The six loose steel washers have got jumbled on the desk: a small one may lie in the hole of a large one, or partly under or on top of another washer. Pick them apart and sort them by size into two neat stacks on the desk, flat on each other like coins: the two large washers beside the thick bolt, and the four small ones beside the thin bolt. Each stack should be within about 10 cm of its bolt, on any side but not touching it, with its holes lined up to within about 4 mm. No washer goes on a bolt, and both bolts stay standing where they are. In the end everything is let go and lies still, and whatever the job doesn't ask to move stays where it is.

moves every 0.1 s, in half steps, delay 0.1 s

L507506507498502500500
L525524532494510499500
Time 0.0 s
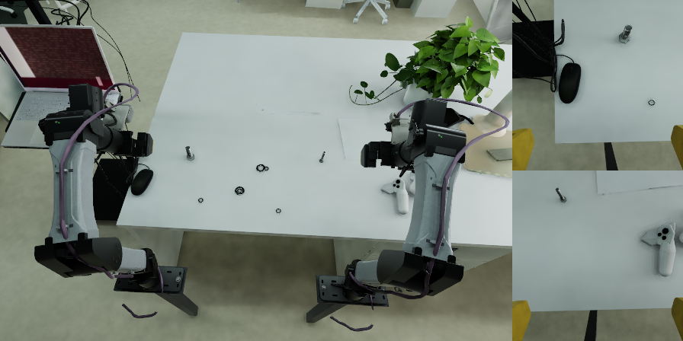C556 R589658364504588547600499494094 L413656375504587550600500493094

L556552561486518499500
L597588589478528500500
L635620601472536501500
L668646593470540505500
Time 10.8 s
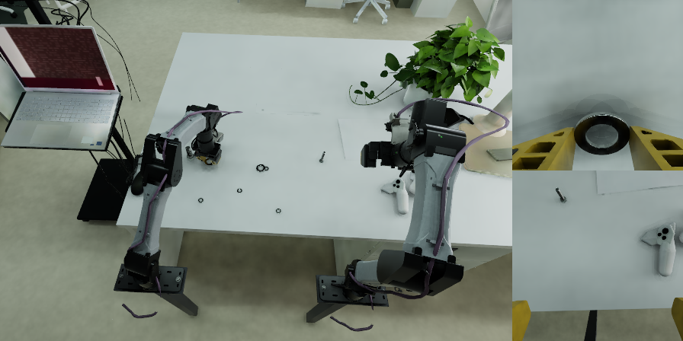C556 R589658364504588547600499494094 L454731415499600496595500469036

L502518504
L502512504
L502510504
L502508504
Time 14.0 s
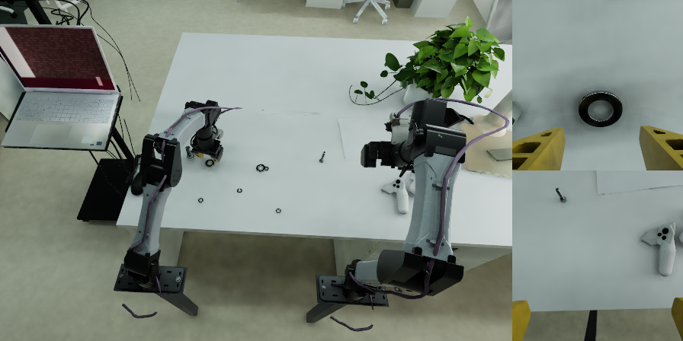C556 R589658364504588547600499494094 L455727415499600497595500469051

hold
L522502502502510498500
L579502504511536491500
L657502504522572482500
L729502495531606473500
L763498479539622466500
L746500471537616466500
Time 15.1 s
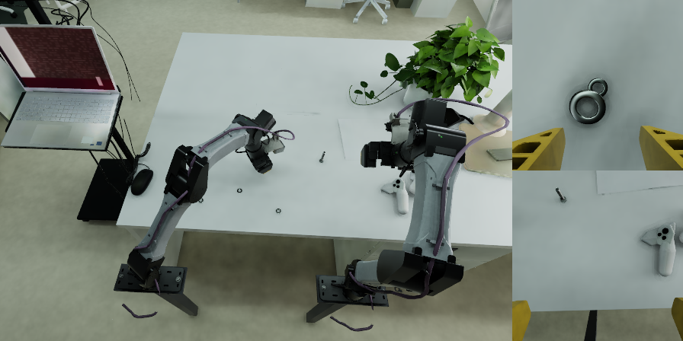C556 R589658364504588547600499494094 L506721406524596512544501410051

L496534522
L498534518
L500534516
L499534512
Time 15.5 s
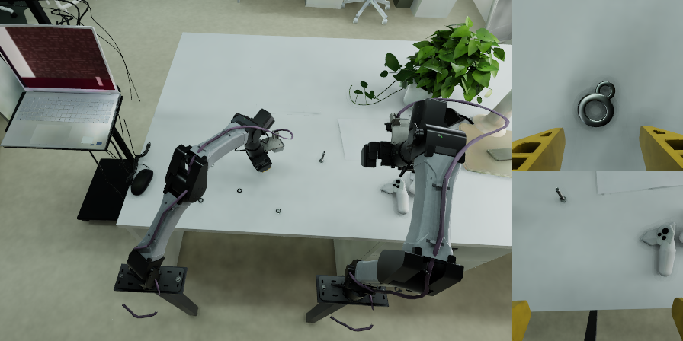C556 R589658364504588547600499494094 L506722408525596514542502409051

L499530506
L500518500
L502506498
hold
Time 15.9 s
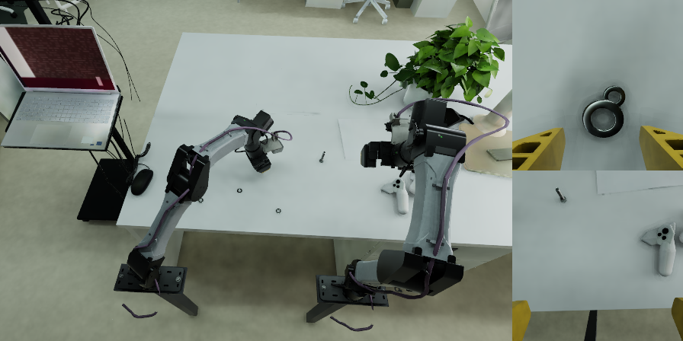C556 R589658364504588547600499494094 L506725409525596513541502409051

hold
L500502496
L498502496
L498502496
L498502496
L498502496
L498502496
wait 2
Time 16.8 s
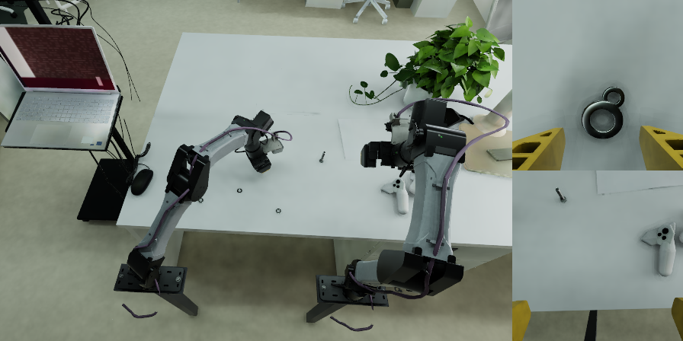C556 R589658364504588547600499494094 L506726409525596513541502409051

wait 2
L500510500498500500500
L500520498496500502500
L500528498
L500534498
L500536498496500502500
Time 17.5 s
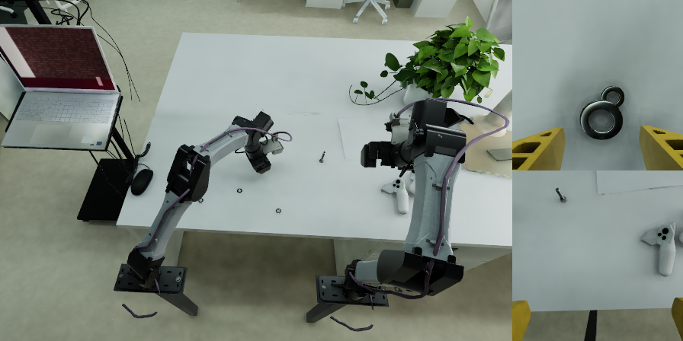C556 R589658364504588547600499494094 L506727409525596512541501409051

L502534500
L502532502496500502500
L502532502
L502526502
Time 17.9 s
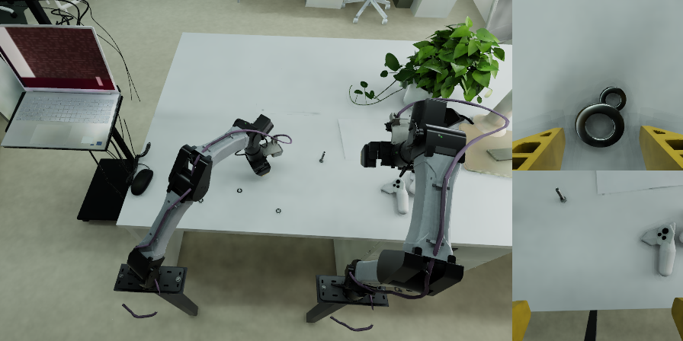C556 R589658364504588547600499494094 L505731408523597510541500409051

L504514504
L505506506
L505506506
L504506504
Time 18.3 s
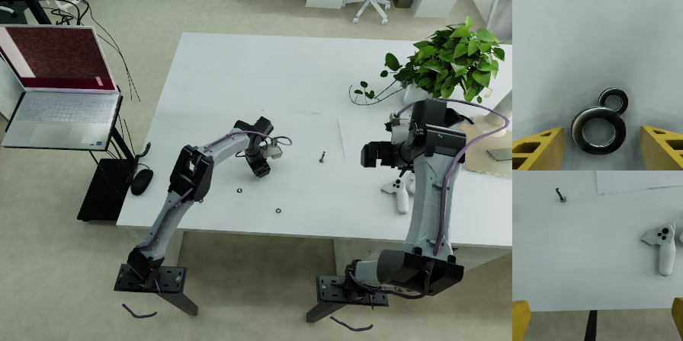C556 R589658364504588547600499494094 L505733408522597509541499409051

L504506504
L504506504
L502504502
hold
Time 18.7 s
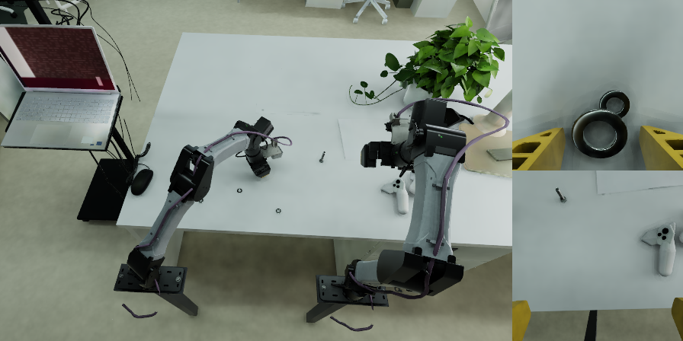C556 R589658364504588547600499494094 L506733408523597510541500409051

hold
hold
hold
hold
hold
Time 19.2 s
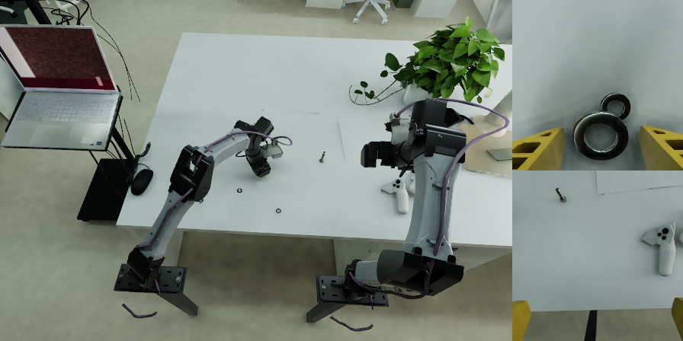C556 R589658364504588547600499494094 L506733409523597510541500409051

L500502500498500502479
L500502500498500502479
L498502496498500502489
L495502492498500502495
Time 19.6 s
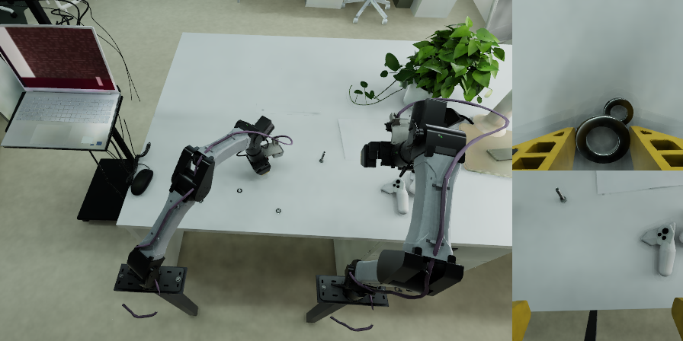C556 R589658364504588547600499494094 L507733410524597511541500409036

L495502492498500502495
L495502492498500502495
L498484496502500500505
L500468498504500498500
L502440504509500493500
L507412507513500491500
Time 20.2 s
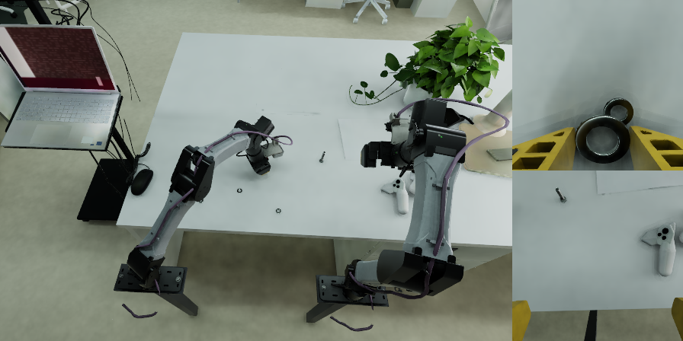C556 R589658364504588547600499494094 L507733410524596511541500409036

L507414509513500491500
L511416513515500488500
L512426515515500488500
L511434513513500491500
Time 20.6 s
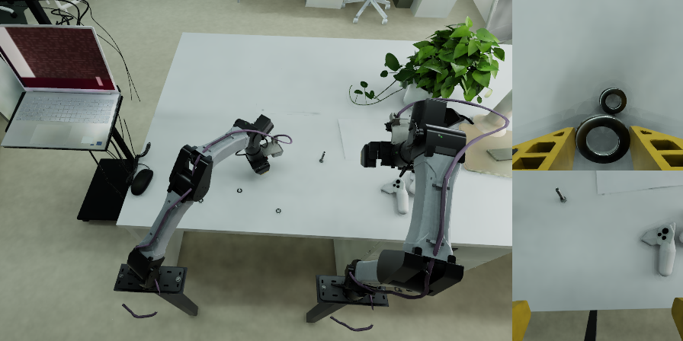C556 R589658364504588547600499494094 L506731408524597511541500409036

L512440515513500491500
L512440515513500491500
L512444515511500491500
L509456513509500493500
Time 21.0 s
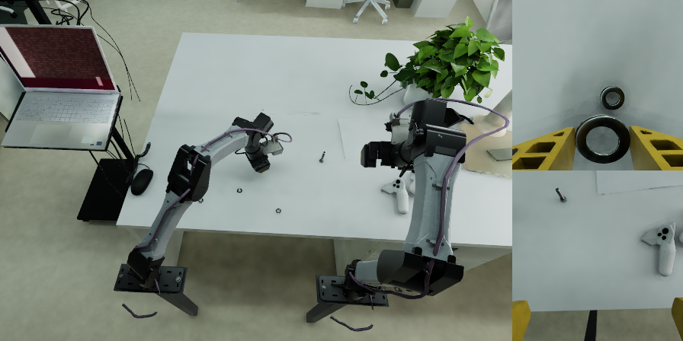C556 R589658364504588547600499494094 L506727409525596513541501409036

L507478509506500495500
L505496506
L502502504
L502504504
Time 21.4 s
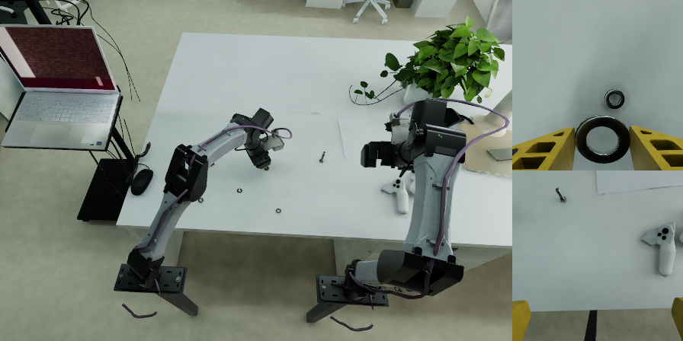C556 R589658364504588547600499494094 L507722410528595516541503409036

L502502502
L502504502
L502506500
L500506500
L500508500
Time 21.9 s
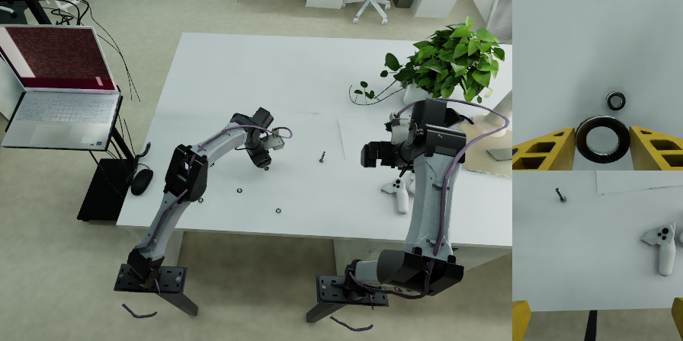C556 R589658364504588547600499494094 L507722410528594517541504409036

L500508498
L500508498
L477508506496490502500
L416510527493462507500
L334512545489426511500
L252510551486392516500
L299490545493410511500
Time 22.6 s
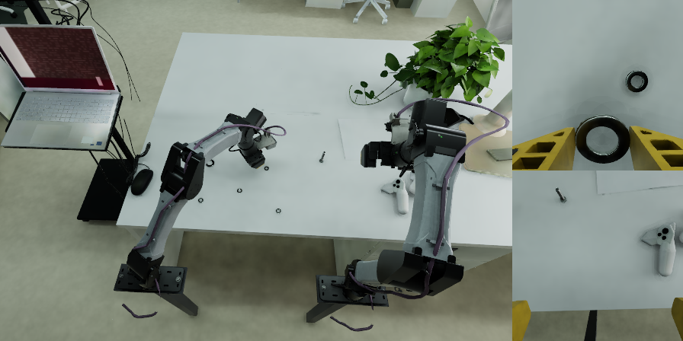C556 R589658364504588547600499494094 L495726412522596515557500418036

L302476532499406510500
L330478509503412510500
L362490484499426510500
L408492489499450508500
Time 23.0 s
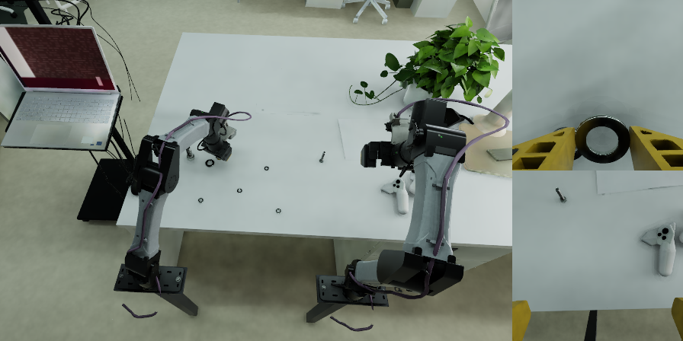C556 R589658364504588547600499494094 L463725417509598519588501453035

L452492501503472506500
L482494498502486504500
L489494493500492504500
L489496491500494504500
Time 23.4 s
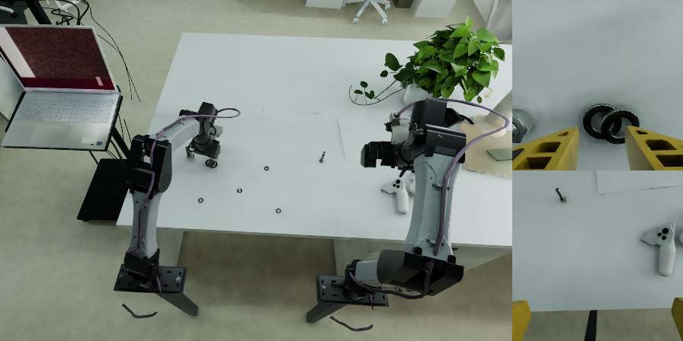C556 R589658364504588547600499494094 L456724418505598520594502467031

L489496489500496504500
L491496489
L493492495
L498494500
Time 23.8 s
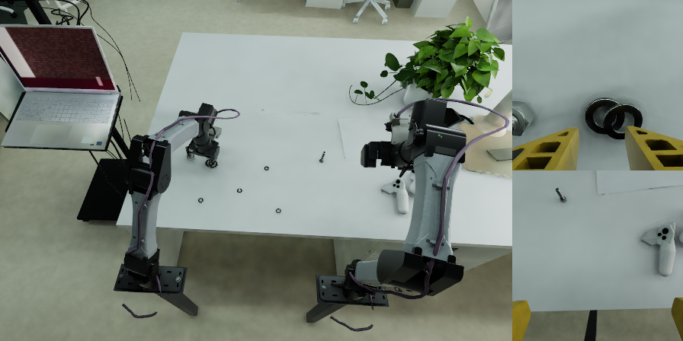C556 R589658364504588547600499494094 L454724417503598520595503469031

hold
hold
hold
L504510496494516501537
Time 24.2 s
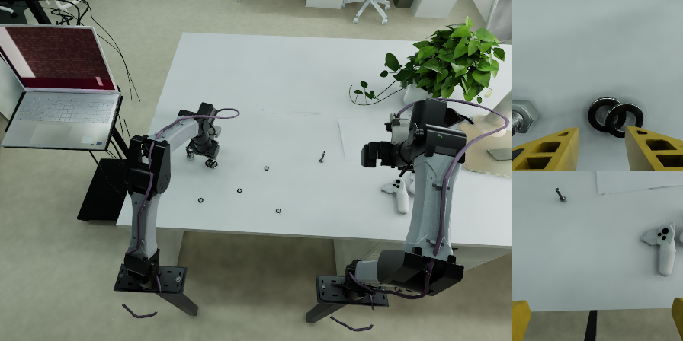C556 R589658364504588547600499494094 L454723417502598521595504469031

L508520495490530501537
L511530493486544501519
L516538494482552500500
L513552491480540500500
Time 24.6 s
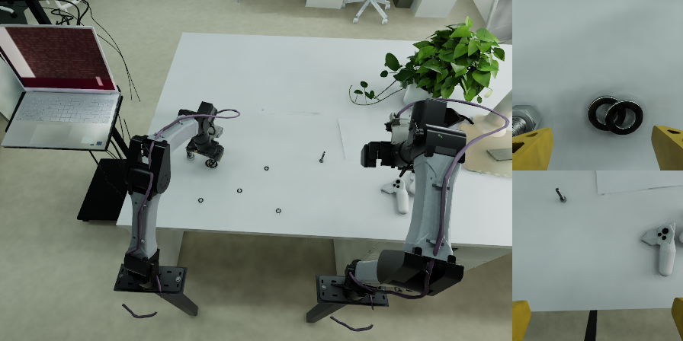C556 R589658364504588547600499494094 L454723417503598520592505461068

L509562485478528502500
L504558481480516502500
L505550485484510500500
L505544489488508499500
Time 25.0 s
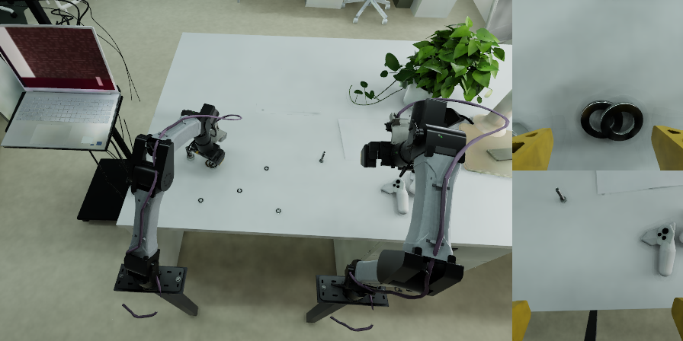C556 R589658364504588547600499494094 L455727416504599514585504448068

L505544489488506499500
L503550490486506499500
L501556488486504499500
L503552490486504499500
